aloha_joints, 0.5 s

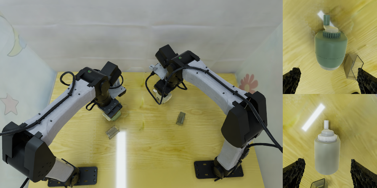R joints 30 111 94 -65 -2 -11, 345 -103 105, 11 10 -99, 65 -76 -1, 67. L joints -31 97 80 -72 0 11, 261 153 114, 0 1 -100, -68 -74 -1, 82. Camera 7 22 807, 41 -2 -91, -5 -100 0
[-0.537, 1.696, 1.391, -1.262, -0.002, 0.190, 0.87, 0.523, 1.933, 1.642, -1.127, -0.036, -0.191, 0.71]

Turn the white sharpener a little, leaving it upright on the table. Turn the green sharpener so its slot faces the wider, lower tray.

[-0.547, 1.684, 1.349, -1.184, 0.008, 0.218, 0.86, 0.523, 1.933, 1.642, -1.127, -0.036, -0.191, 0.72]
